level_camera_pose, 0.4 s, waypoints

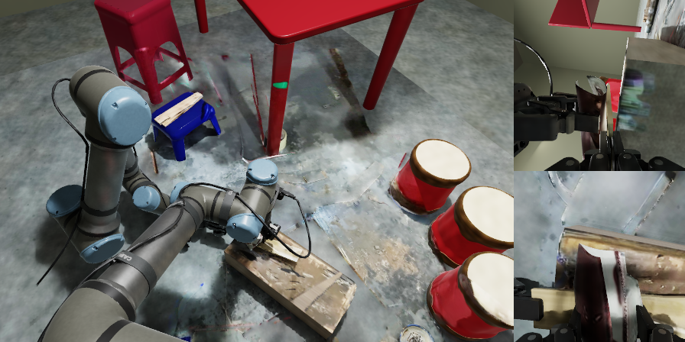R -1 910 416, -3 100 -6, 90 0 -44, 51. L -74 937 448, 89 -15 -43, 8 98 -18, 5. Camera 1034, 0 81 59, 100 0 0
R500728354497600494590500456051 L481734362589485457508598482005

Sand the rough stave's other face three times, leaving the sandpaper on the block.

R506727351497600493590500456012 L481734362589485457508598482000
